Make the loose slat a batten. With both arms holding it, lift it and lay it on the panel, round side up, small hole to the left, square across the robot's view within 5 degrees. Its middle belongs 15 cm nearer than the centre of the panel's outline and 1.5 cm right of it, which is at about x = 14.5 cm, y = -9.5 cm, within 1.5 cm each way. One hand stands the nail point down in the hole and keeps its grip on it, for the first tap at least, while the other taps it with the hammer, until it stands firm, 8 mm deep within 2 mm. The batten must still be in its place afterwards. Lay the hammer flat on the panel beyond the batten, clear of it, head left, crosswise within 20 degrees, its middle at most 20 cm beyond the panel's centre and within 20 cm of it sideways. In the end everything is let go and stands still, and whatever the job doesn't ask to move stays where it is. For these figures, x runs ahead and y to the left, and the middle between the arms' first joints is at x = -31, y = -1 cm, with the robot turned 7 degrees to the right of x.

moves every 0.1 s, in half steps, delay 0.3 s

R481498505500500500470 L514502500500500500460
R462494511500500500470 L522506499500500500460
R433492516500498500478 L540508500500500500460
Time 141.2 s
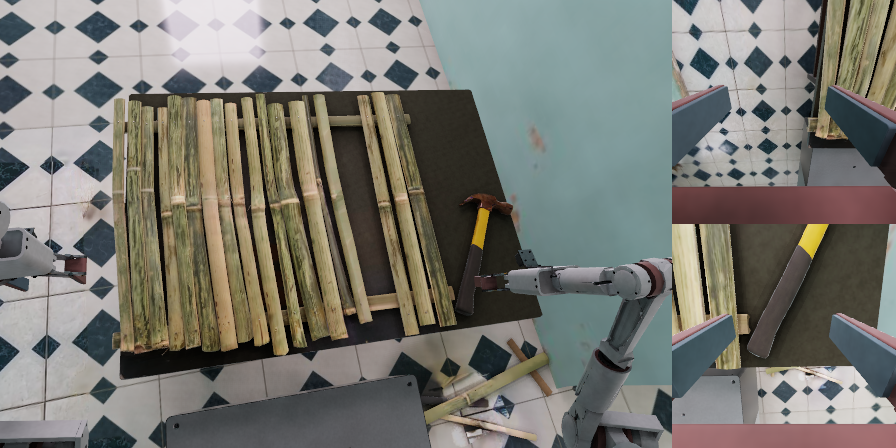C566 R620694301498597524599499512079e645681230 L417689291502600500599499516079e421669229

R412490521 L553510500500498502460
R393486525 L571512498500500502466
R383484527500498502500 L583512498500500500480
R379484529 L589514501
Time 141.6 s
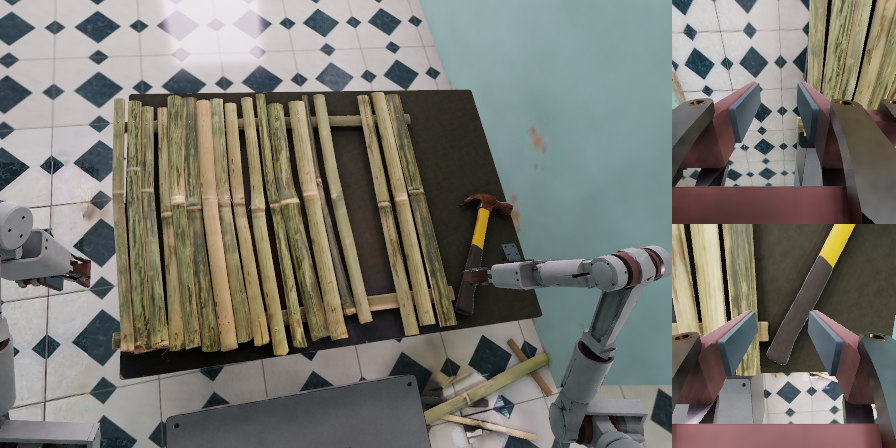C566 R607693304498597524599499512047e637680236 L426690292501600500599499516020e426670229

R379484529500496502500 L591516501
R379486529 L591514499
R379488529 L591514499
R379494525498496500500 L591516499
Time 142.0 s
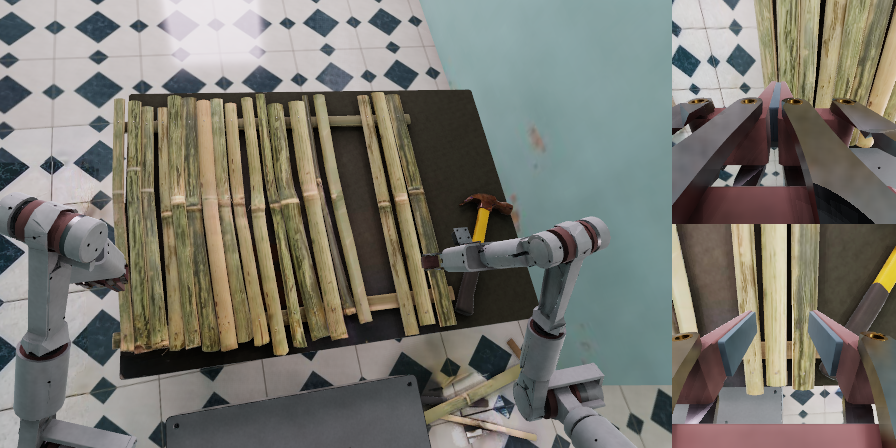C566 R582691310497597523599500513047e619676245 L446692292502600501599498517000e438671229

R377496524 L593516499498500502500
R377500522 L593516497e528496504
R378504521e436462525 L591516497e518496505
R378508521498496502500e441458528 L585518496
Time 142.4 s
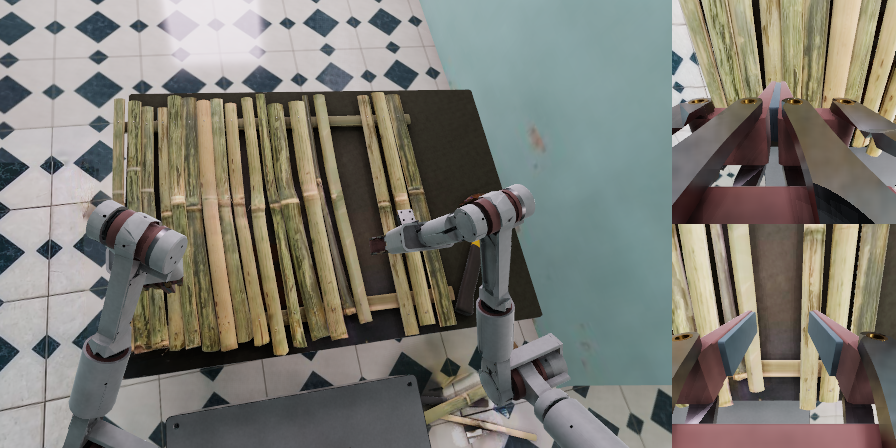C566 R556690316498598522599499514047e602670252 L467694292501600500599499517000e450671229

R382510521 L588522495
R380512519 L586526490e516496502
R378512517496498499500 L583528488500500502500e503496507
R391512514e447438533 L564528489
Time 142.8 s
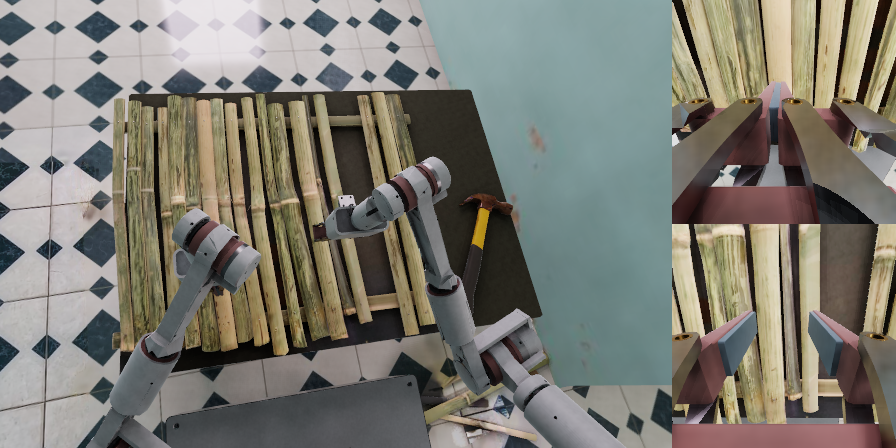C566 R530693321497598521599500515047e587661257 L488697292501600500599499517000e457670230

R403508514e457438532 L554526488
R431504514 L540520490e488496510
R446500508 L527516492e473494518
R471500504 L506510499
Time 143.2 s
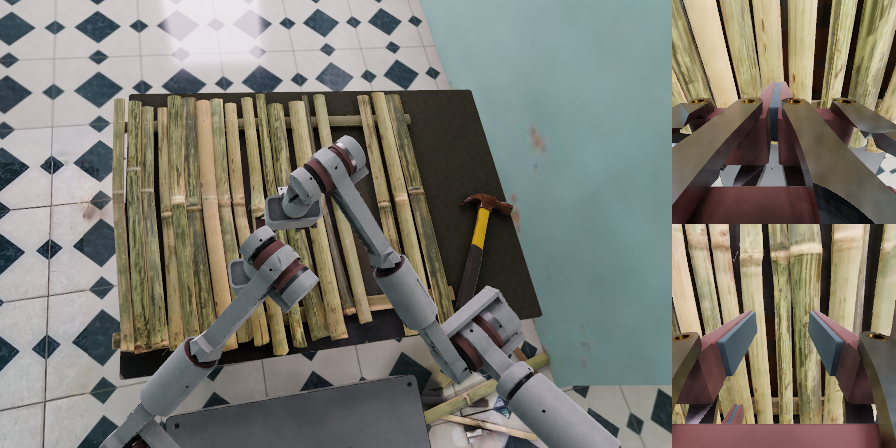C566 R507696326498598519599499515047e575650261 L504702289501600500599499517000e460669231

R492498499 L496506499
L494506501
L494506501
L496504499
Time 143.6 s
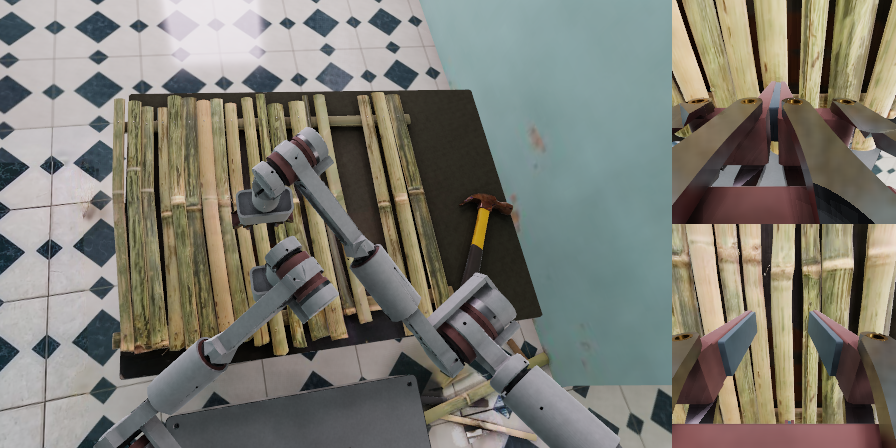C566 R500697326498598520599499516047e570644263 L509703288501600500599499517000e460668232

hold
hold
hold
hold
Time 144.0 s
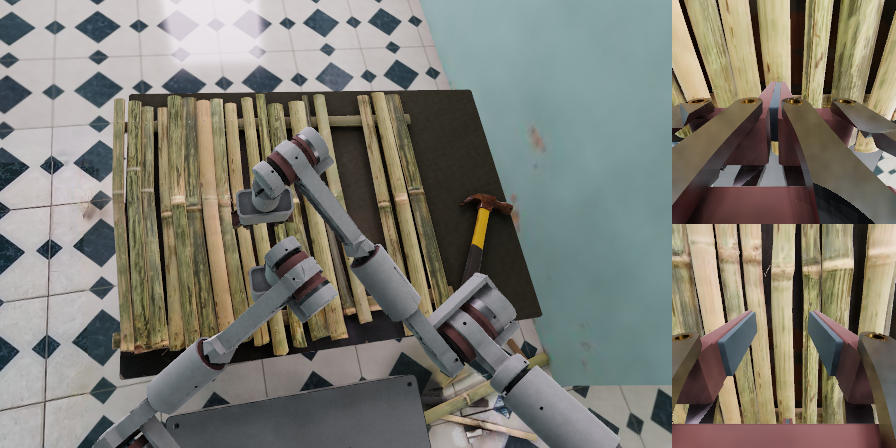C566 R500696327497598520599499516047e570644263 L508704288500600500599500517000e460669232

L498510500
L498520500
L498518502
L498514500e470498514
L498512500e465496517
L493512503
L498508500
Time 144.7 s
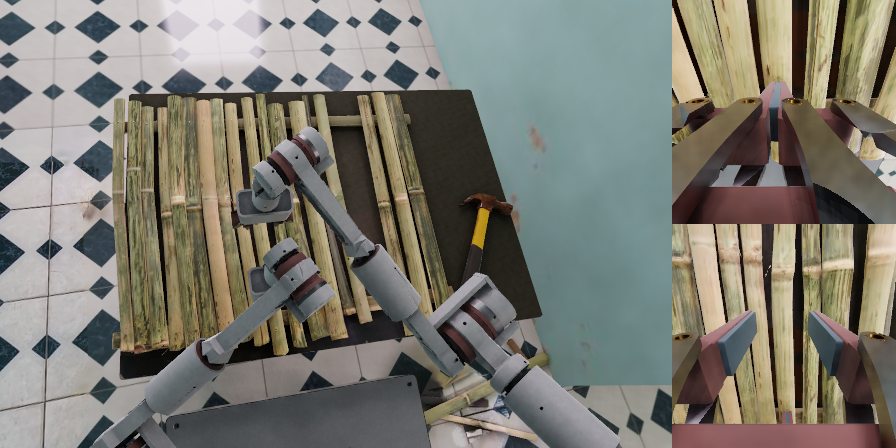C566 R500696327497598520599499516047e570644263 L509708288501600500599499517000e458669232

hold
hold
hold
L498500488
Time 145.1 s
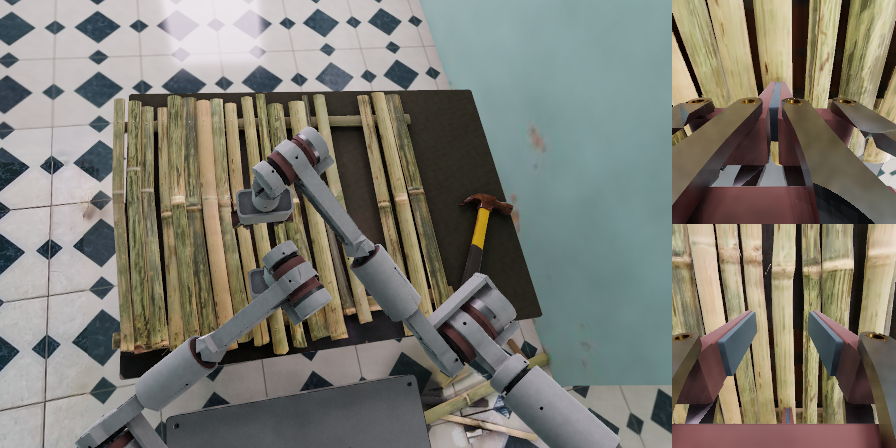C566 R500696327497598520599499516047e570644263 L508708288501600500599499517000e454669233

L497500477
L500502474
L500502474
L500502484e488504498
L501502496e489498504
hold
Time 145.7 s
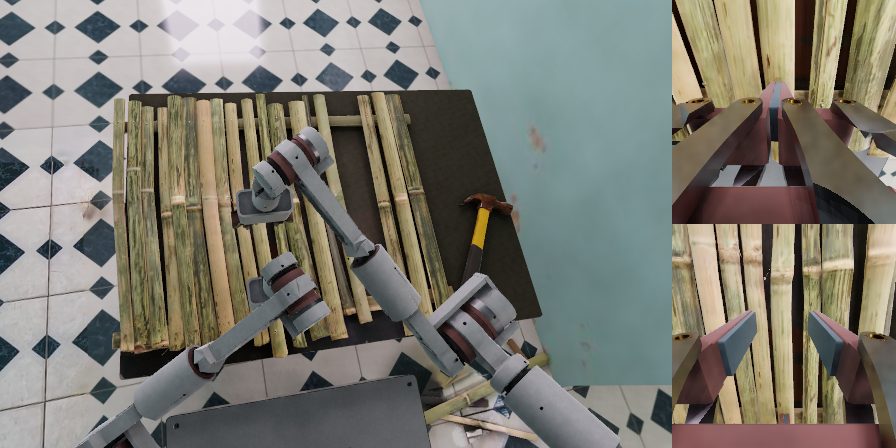C566 R500696327497598520599499516047e570644263 L508708284501600501599499517000e454670231

hold
hold
L498486500500498500537
L498470498500498500537
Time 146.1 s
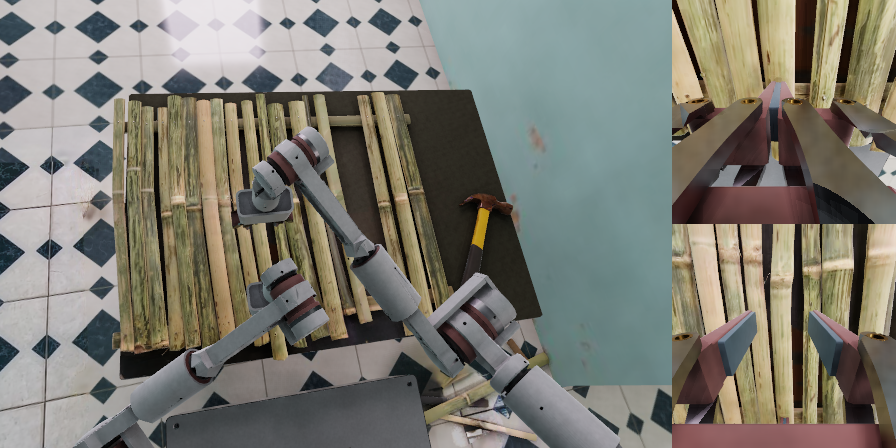C566 R500696327497598520599499516047e570644263 L508709283501600501599499517000e453671231

L508472473500500500529
L516482448500500500510
L520496434
L520504430
L516506444
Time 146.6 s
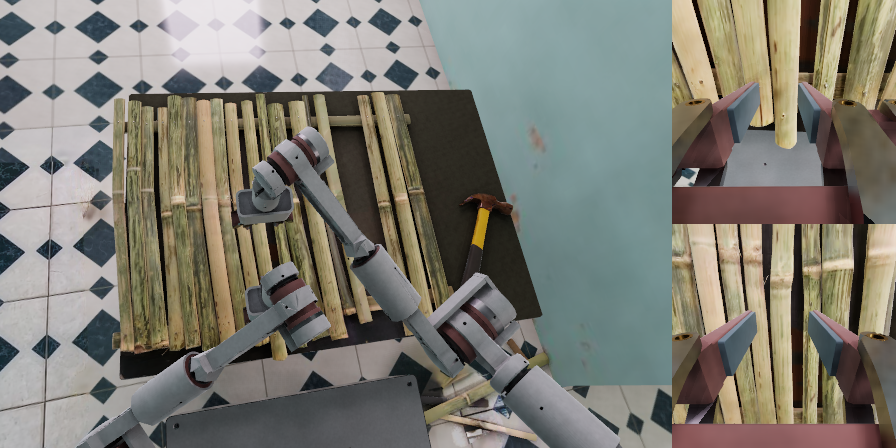C566 R500696327497598520599499516047e570644263 L508704279500600500598500518035e454671230

L512504459
L507502481
L503502496
hold
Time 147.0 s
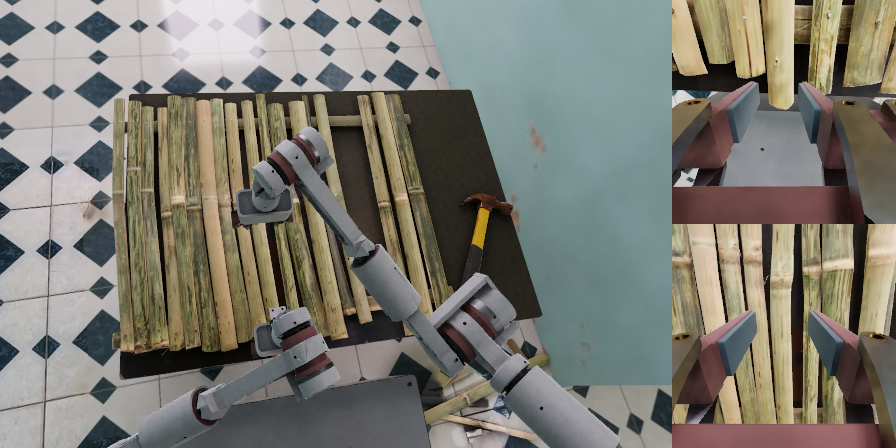C566 R500696327497598520599499516047e570644263 L512705265500600500598500518036e456675223

hold
L500510500
L502522500502500498500
L500522500
L498520500
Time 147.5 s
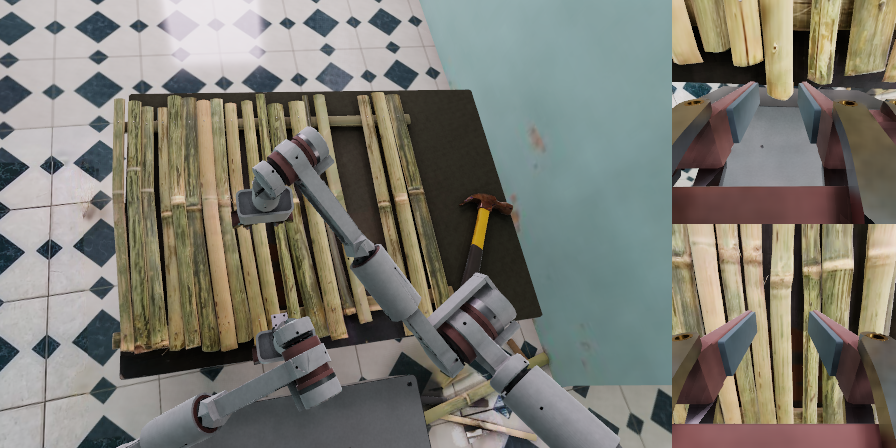C566 R500696327497598520599499516047e570644263 L513705264500600500598500517036e456676221

L500518500
L498516500
L498508500e508504487
Le512504490
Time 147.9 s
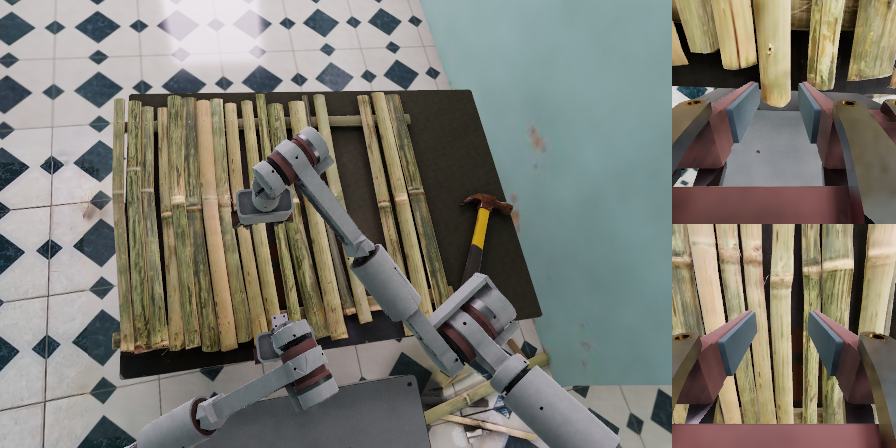C566 R500696327497598520599499516047e570644263 L513710265501600501598499518036e455677220

hold
hold
hold
L500502500500502500464
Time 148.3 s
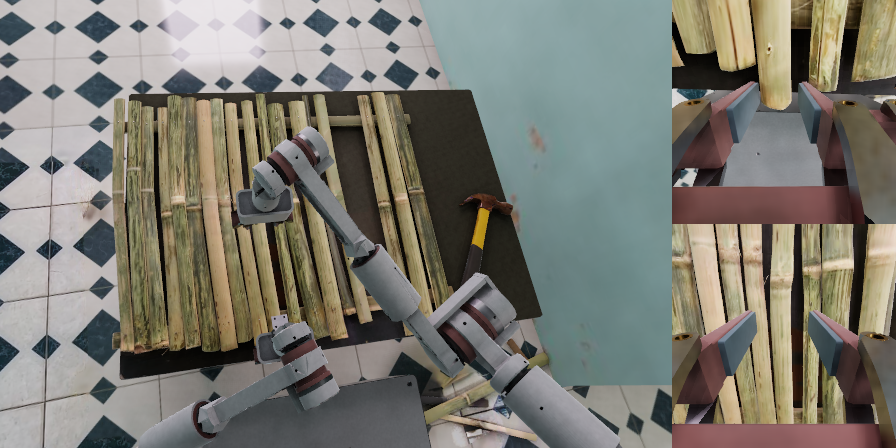C566 R500696327497598520599499516047e570644263 L513710265501600501598499517036e455677218

L500502500500502500464
L498502500500500502476
L500500500500500500495
hold
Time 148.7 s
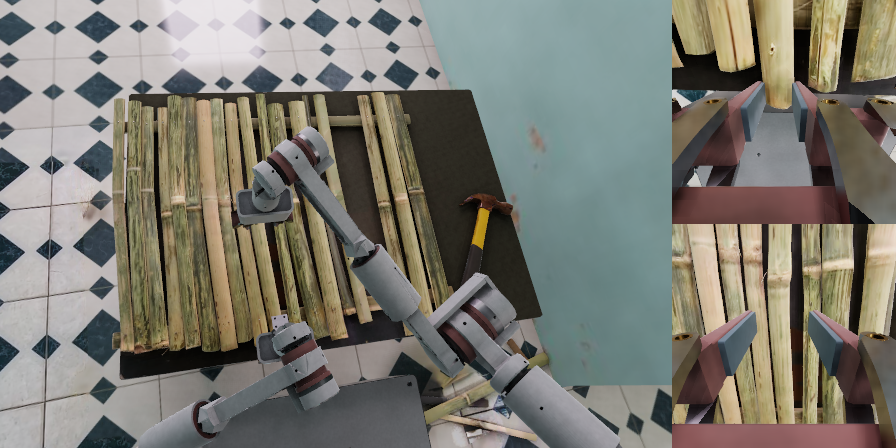C566 R500696327497598520599499516047e570644263 L513711265501600502598499517005e455677218

hold
hold
hold
hold
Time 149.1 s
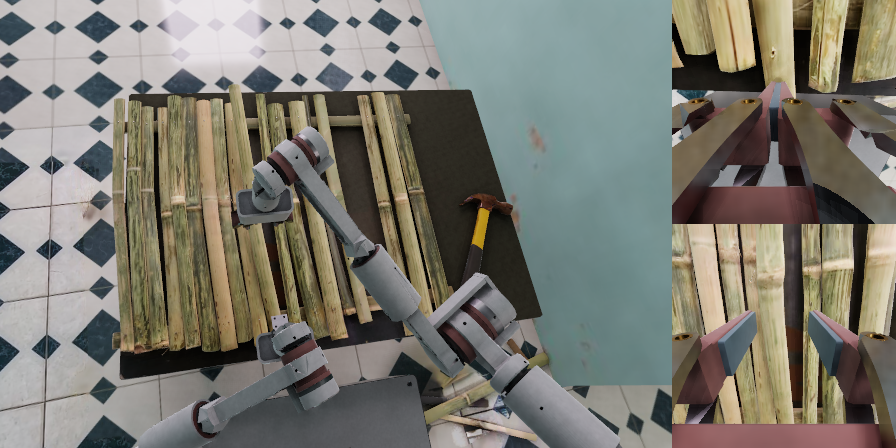C566 R500696327497598520599499516047e570645262 L513711265501600502598499517000e455677218

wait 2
R493514491502492502500
R488530482506486503500
R490542484506490501500
R493546491504494501500
R499536496e518512505
R500526498e516502514
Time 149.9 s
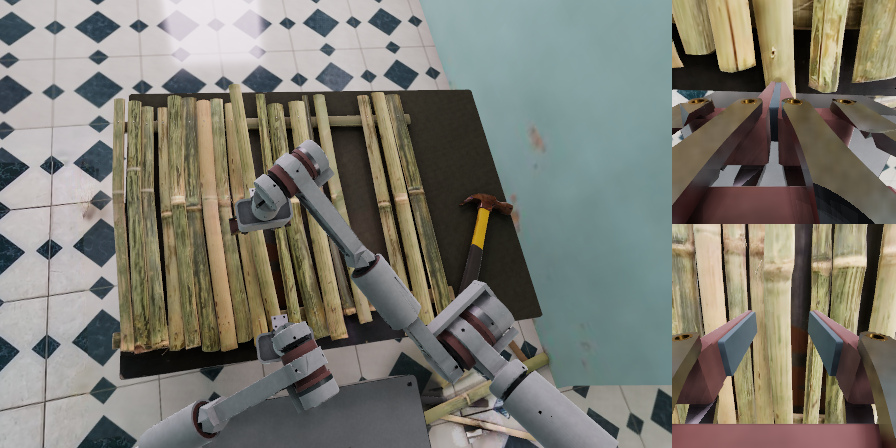C566 R498701324494597522597500523047e571648260 L513711265501600502599499517000e455677218

R503512505
R502502502
hold
hold
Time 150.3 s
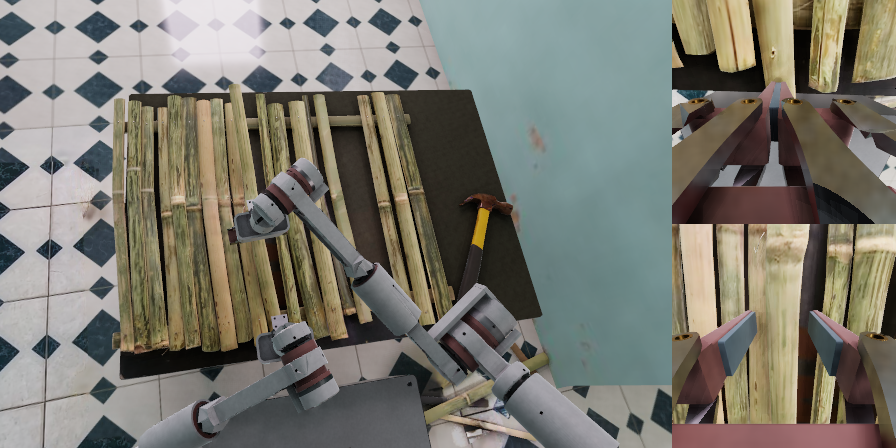C566 R498707324494597523597500524047e574651260 L513711265501600502599499517000e455677218

hold
R500502500500500500460
R500502500500500500460
R500500500500500500465
R500500500500500500474
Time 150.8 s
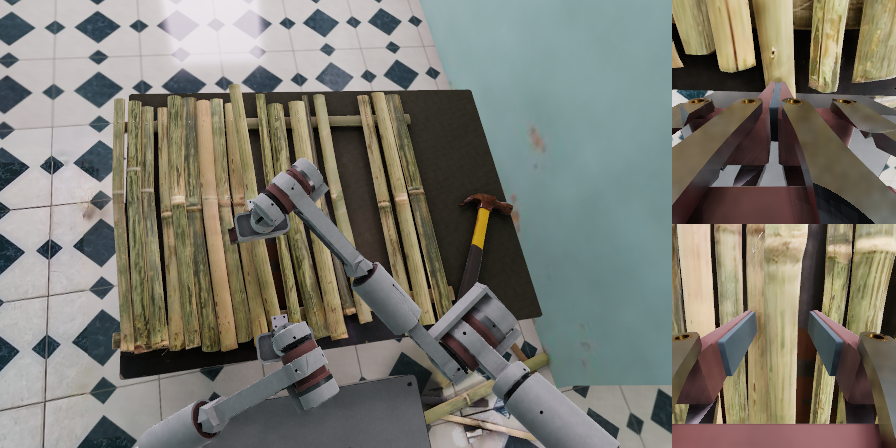C566 R498707324494597523597500524036e574651260 L513711265501600502599499517000e455677218

R500500500500500500474
R500500500500500500474
hold
hold
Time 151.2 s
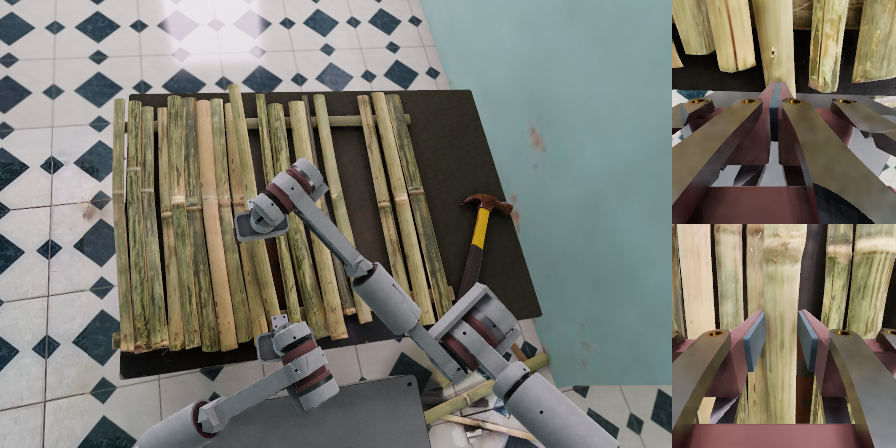C566 R498707324494597523597500524028e574651260 L513711265501600502599499517000e456677218

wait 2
L502480498506494503540
L505458497512490504540
L507468497508494501533
L504486499504498501514
R500494500498500500490e506488517 L502494500
R500486500494500497490e502480525 Le514502490
R503482505494500497490 Le514502488
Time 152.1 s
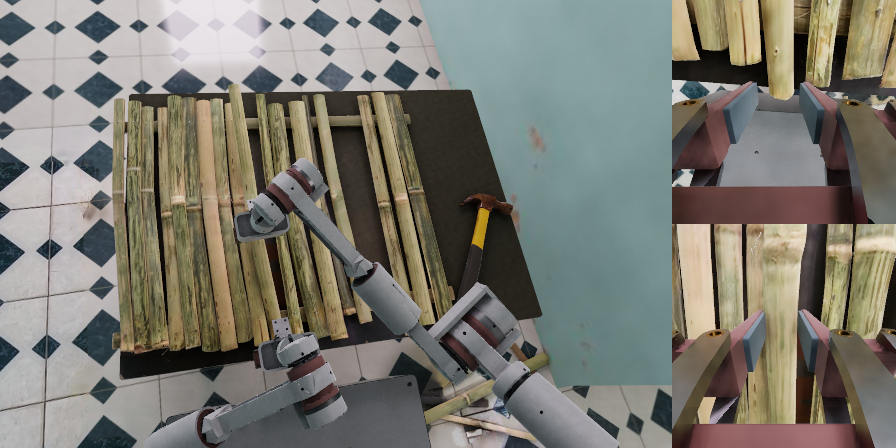C566 R498707324494597523597500524028e574650261 L513706264498600507598500522040e458677218

R501482504494500499490
R500482502494500499490
R500482502494500499490
R500490502
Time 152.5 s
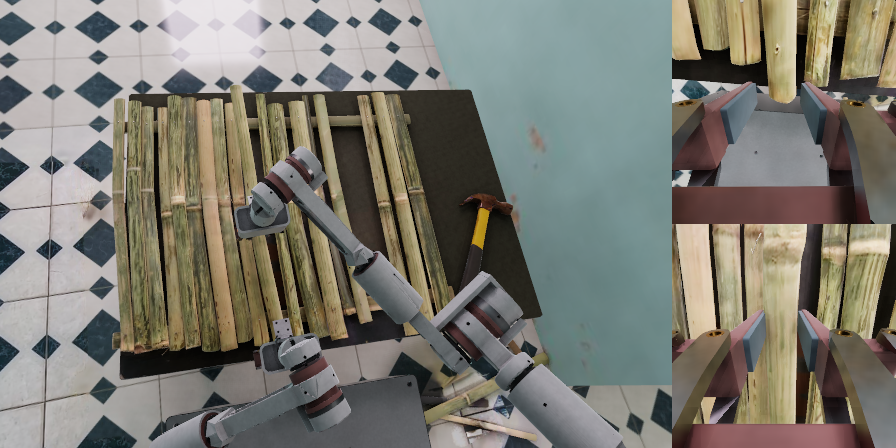C566 R498705324496598519597500524028e574647264 L513705264499600507598500522040e459677217

hold
hold
hold
L502500500500500500460
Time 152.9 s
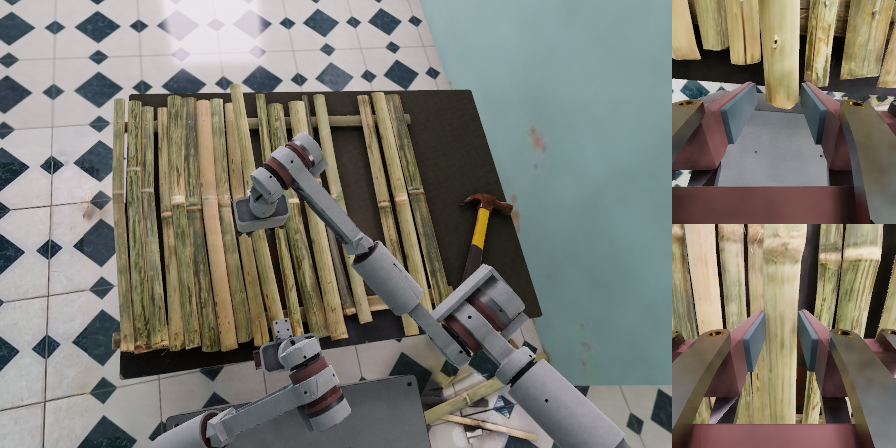C566 R498702325496599516597500524028e573644266 L513705264499600507598500522040e459677217

L506500501500500500460
L504500501500500500472
L502500500500500500472
L500502500500500500472
